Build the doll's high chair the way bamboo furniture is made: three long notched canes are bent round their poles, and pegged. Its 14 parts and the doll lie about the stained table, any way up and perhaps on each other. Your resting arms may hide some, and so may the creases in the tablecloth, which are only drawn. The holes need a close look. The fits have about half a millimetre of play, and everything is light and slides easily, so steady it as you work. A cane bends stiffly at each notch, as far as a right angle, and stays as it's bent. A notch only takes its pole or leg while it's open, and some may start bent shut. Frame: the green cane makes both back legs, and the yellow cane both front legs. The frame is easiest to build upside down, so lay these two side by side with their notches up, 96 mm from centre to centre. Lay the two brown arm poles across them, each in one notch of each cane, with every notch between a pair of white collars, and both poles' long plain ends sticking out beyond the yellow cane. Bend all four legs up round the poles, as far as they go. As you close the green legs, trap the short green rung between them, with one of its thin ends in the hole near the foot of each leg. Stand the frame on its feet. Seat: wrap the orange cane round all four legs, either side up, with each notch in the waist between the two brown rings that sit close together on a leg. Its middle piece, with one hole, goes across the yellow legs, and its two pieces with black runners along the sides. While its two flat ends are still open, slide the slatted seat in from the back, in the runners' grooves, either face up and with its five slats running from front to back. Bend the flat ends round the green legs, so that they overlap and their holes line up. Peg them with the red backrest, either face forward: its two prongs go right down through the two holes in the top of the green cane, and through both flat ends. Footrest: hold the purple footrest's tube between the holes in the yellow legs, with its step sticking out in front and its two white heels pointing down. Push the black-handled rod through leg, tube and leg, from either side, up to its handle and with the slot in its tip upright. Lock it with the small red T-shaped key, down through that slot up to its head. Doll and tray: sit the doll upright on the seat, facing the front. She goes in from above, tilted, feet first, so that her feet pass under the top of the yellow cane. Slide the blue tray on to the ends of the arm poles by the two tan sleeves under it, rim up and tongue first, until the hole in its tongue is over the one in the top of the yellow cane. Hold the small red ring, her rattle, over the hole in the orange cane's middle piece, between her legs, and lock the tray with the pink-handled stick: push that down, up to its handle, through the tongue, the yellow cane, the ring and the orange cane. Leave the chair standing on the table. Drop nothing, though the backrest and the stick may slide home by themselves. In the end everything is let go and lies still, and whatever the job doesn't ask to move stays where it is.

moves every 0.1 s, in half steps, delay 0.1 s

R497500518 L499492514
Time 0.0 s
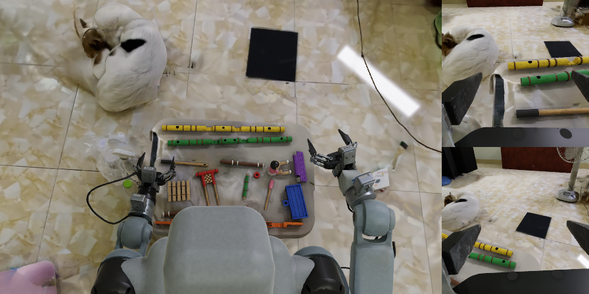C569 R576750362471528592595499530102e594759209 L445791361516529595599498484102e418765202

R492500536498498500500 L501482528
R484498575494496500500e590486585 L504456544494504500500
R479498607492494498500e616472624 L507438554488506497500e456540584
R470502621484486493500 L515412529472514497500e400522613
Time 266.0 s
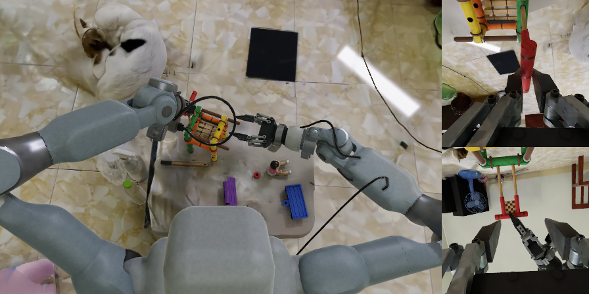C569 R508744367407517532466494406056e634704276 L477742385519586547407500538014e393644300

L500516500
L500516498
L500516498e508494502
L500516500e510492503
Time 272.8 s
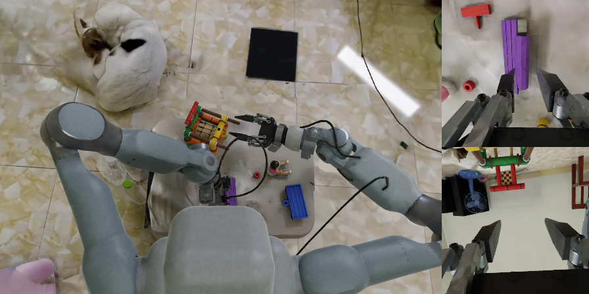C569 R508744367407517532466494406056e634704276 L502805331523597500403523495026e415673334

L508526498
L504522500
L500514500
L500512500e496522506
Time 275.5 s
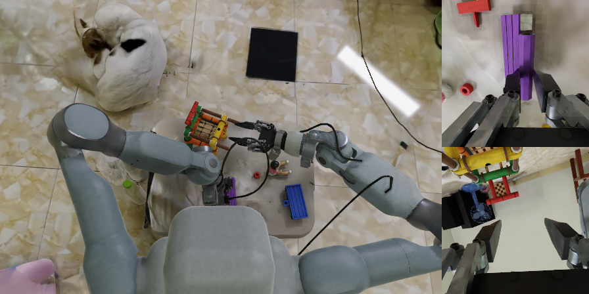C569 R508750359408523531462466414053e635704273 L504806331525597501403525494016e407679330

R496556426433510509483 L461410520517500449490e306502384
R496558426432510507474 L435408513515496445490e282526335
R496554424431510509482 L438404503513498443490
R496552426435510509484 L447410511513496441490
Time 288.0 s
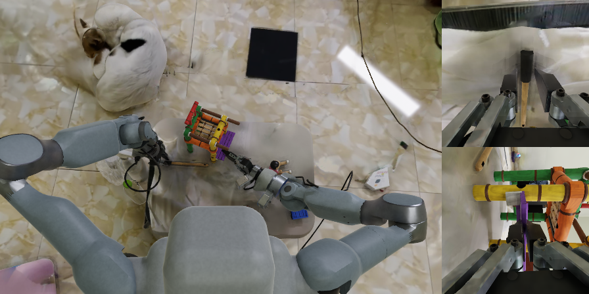C569 R500802365422512561489401506005e621734290 L451815359524597499506500600021e382681315

L502506500498500500485
L502502500498500500485
L500500500500500500491
L500500500500500500493
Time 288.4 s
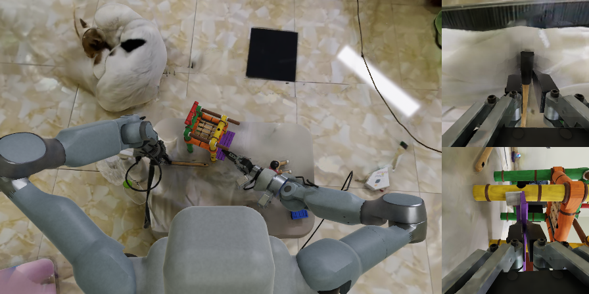C569 R500802365422512561489401506005e621734290 L451816359524597498507500600014e383682315

L500500500500500500493
L500500500500500500493
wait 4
L500490500
L500480500
L501458490500496500490
L501444478500492500490
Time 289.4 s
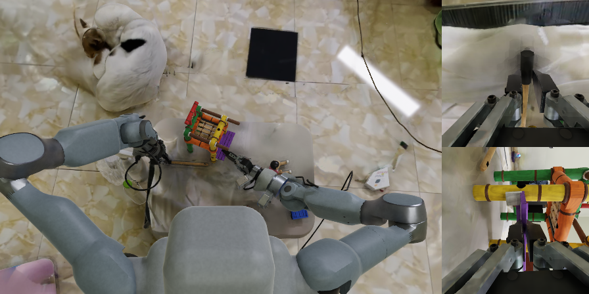C569 R500802365422512561489401506005e621734290 L451812359523597498505501600014e380680312

L509442434500476498490
L517448395500462498490
L539458370500454498490
L556460375500448498490
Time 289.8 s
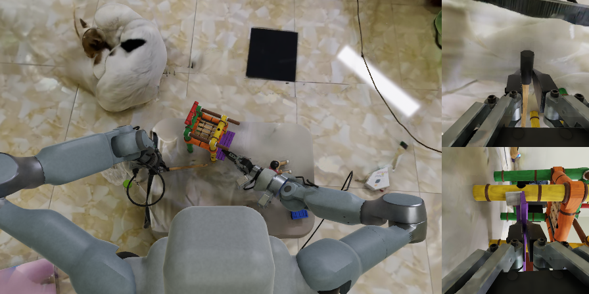C569 R500802365422512561489401506005e621734290 L453802343522597506477499597014e372679301

L574470392500444496490e496500494
L574482414500442498490
L575498434500434500490
L577508440498428500490e584508618
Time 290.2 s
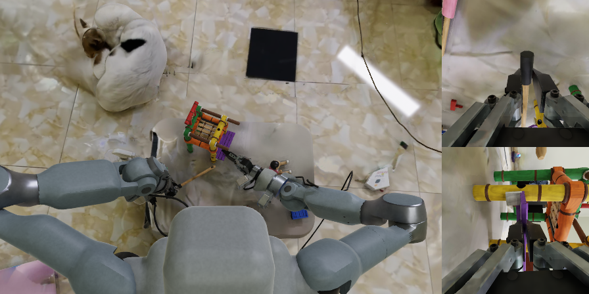C569 R500802365422512561489401506005e621734290 L467798330521596516440500580014e374682303

L560520453498426502490e596520623
L544526466498434504490e589544605
L527522479498460502490
L514514493498476498490
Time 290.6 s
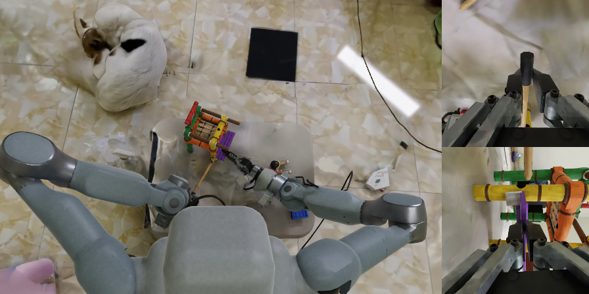C569 R500802365422512561489401506005e621734290 L476802324511597523410499545014e387687320

L502506500498486500490
hold
hold
hold
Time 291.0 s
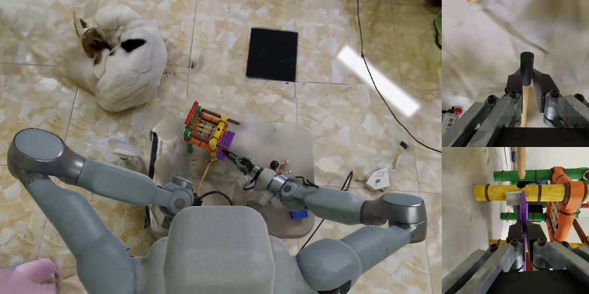C569 R500802365422512561489401506005e621734290 L476803324510597523408500539014e389689323

hold
L502502504
L505502510502500498490
L507502510
L505502510
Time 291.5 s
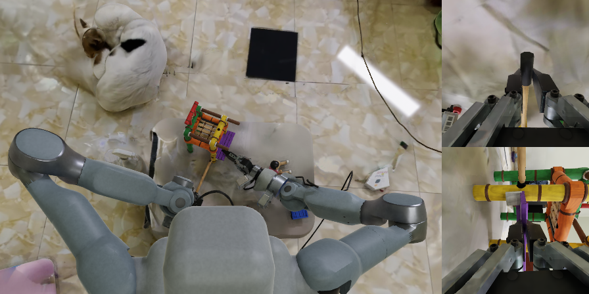C569 R500802365422512561489401506005e621734290 L477803326510597524408500539014e390689323

L505500512
L505500512
L505498514
L507498514
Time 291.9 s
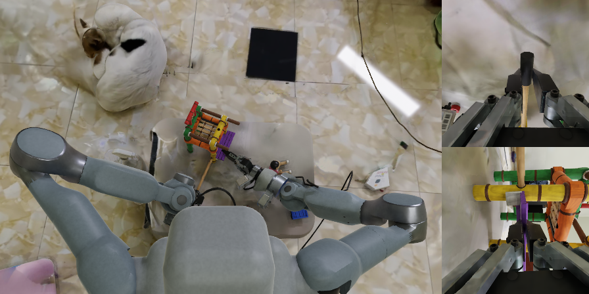C569 R500802365422512561489401506005e621734290 L478803328510597524408500539014e390689324

L505498514
L505498514
L505498514
L505498514
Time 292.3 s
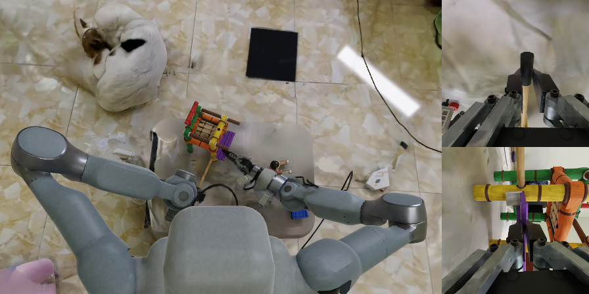C569 R500802365422512561489401506005e621734290 L479803330510597524408500539014e391689325

L505500514
L507498516
L507498514
L505498514
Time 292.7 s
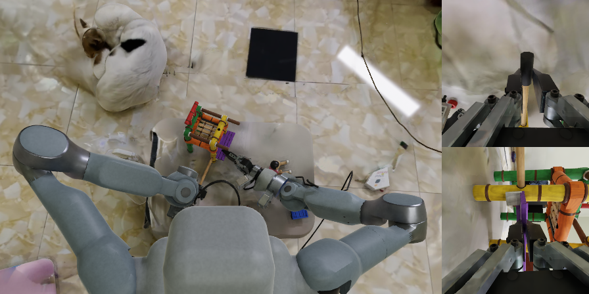C569 R500802365422512561489401506005e621734290 L480803333510597524408500539014e392689325

L505500514
L505498514
L505498514
L505498516
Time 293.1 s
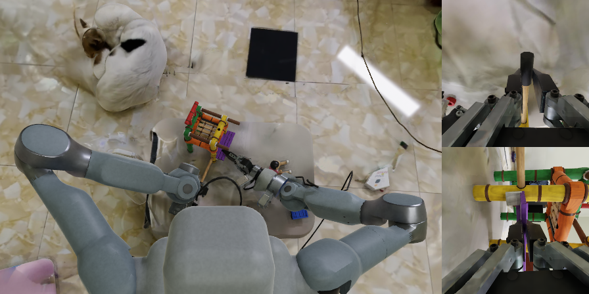C569 R500802365422512561489401506005e621734290 L481803335510597524408500539014e393689326

L505498514
L505498514
L505500514
L505498514
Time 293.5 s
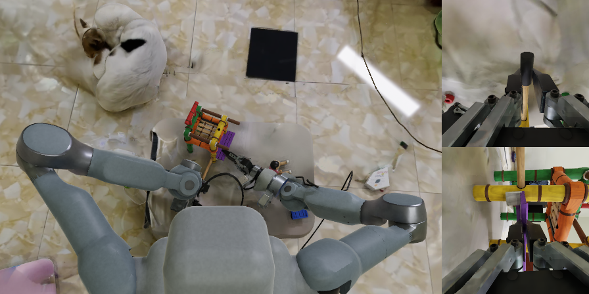C569 R500802365422512561489401506005e621734290 L482803338510597524408500539014e394689327

L505498514
L505498516
L505498514e500508502
L505500514e500508502
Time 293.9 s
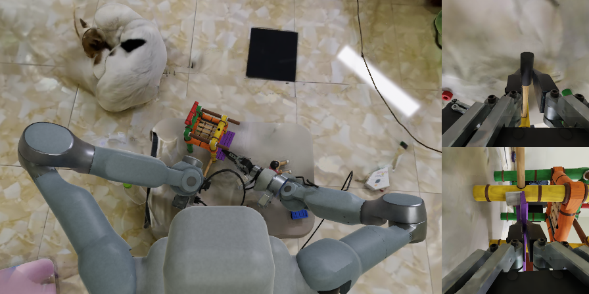C569 R500802365422512561489401506005e621734290 L483803340510597524408500539014e395689327

L507500514
L505500514
L505498514
L507498516
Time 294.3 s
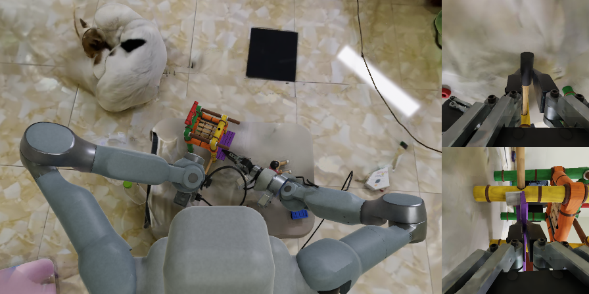C569 R500802366422512561489401506005e621734290 L484803342510597524408500539014e395689328

L507500516
L507500516
L507498518
L507498518
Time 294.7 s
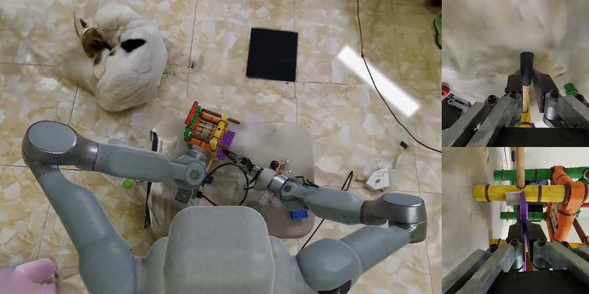C569 R500802366422512561489401506005e621734290 L485803344510597523408500539013e396689328

L507498520
L507498520
L507498520
L507498520
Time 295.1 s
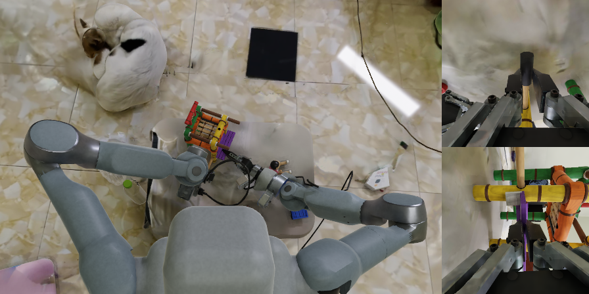C569 R500802366422512561489401506005e621734290 L486803347510597523408500539013e397689329

L507498520
L507498520
L507498520
L507498520
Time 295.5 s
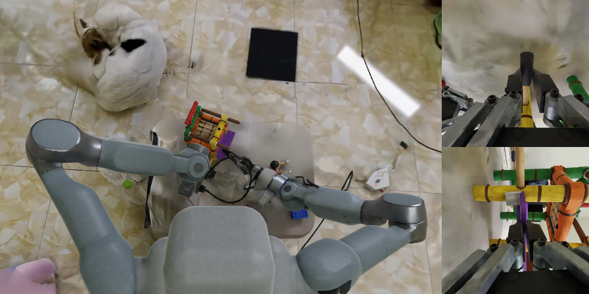C569 R500802366422512561489401506005e621734290 L487803349510597523408500539013e398689330

L507498518
L507498518
L507498520
L507498518
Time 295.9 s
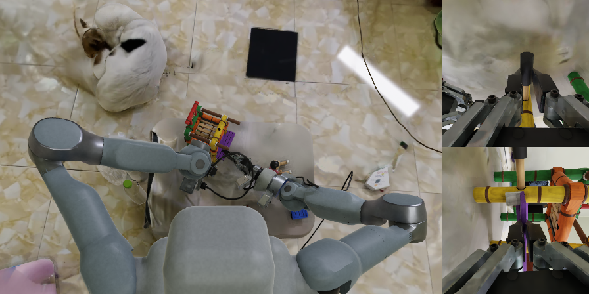C569 R500802365422512561489401506005e621734290 L488803352510597524408500539013e400689330

L507498518
L507498518
L505500516e502510502
L505500514e502510502
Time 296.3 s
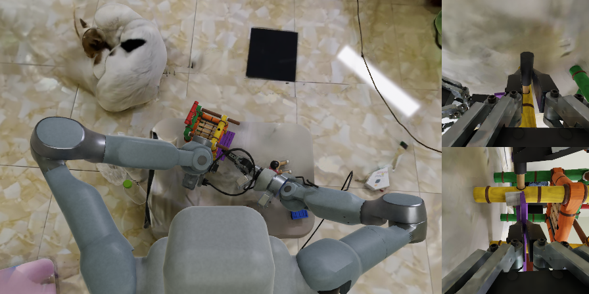C569 R500802365421512561489401506005e621734290 L490803355510597524408500539013e401689331

L507500514
L505500514
L503500510
L502500504
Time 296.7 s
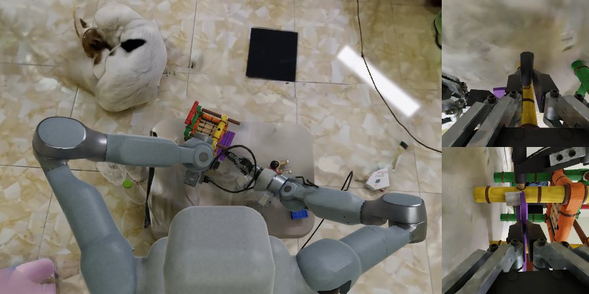C569 R500802365421512561489401506005e621734290 L491803357510597524408500539013e401690331

hold
hold
L502498506498502502490
L503496510
L504498508
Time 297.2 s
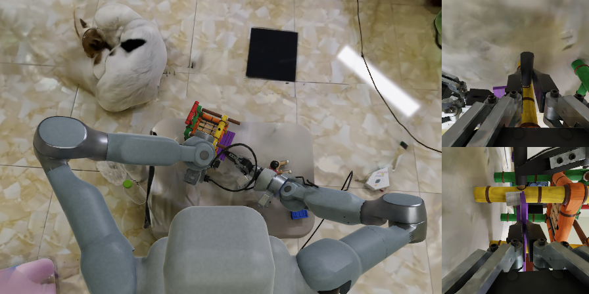C569 R500802365422512561489401506005e622734290 L491803358510597523408500540013e402690332

hold
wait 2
R502500500498500498514 L502498502500502500514
R502500500498500498507 L502498502500502500507
L500498502
